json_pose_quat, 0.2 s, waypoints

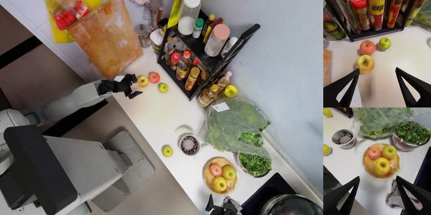R 424 -488 140, 57 43 -70, 61 -80 0, 89. L 460 267 118, 73 -21 -65, -28 -96 -1, 89. Camera 341 -112 1110, 14 18 -97, 79 -62 0
{"right": {"position": [0.424, -0.488, 0.140], "rotation": [0.122, -0.875, -0.295, -0.365], "gripper": 0.089}, "left": {"position": [0.460, 0.267, 0.118], "rotation": [0.058, 0.898, -0.132, 0.416], "gripper": 0.089}}

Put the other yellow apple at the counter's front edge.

{"right": {"gripper": 0.090}, "left": {"position": [0.475, 0.305, 0.109], "rotation": [0.050, 0.900, -0.109, 0.419], "gripper": 0.090}}
